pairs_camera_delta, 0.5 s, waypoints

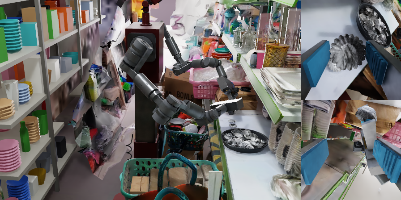R 447 6 1851, 52 -20 83, -82 15 55, 58. L 471 26 1939, 22 82 -53, -60 -31 -74, 45. Base. Camera 792, 0 -94 -34

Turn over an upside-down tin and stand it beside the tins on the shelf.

R: position x=+0 y=+0 z=+0 rotation rx=+0.1 ry=+0.1 rz=+0.1 grip=-1 | L: position x=+11 y=+1 z=+23 rotation rx=+6.0 ry=+0.2 rz=-3.4 grip=-5 | base forward=+0 left=+0 turn_left=+0.0
